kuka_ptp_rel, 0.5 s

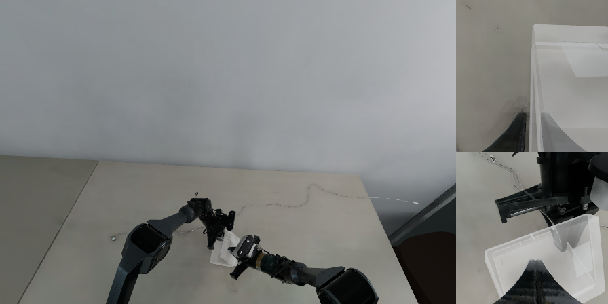R joints 33 101 -30 -41 -35 20, 277 -27 88, 43 72 -54, 85 -52 -2, 0. L joints -23 130 -89 -28 51 86, 356 16 21, -7 -35 -93, -99 13 2, 15. Camera -60 -3 964, 69 1 -72, 5 -100 3

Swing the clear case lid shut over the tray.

R: PTP_REL {A1 1.00, A2 1.14, A3 -0.54, A4 1.88, A5 -0.24, A6 -1.19}
L: PTP_REL {A1 3.74, A2 -4.35, A3 6.20, A4 -0.57, A5 -0.34, A6 4.52}
L: GRIP(15.2)
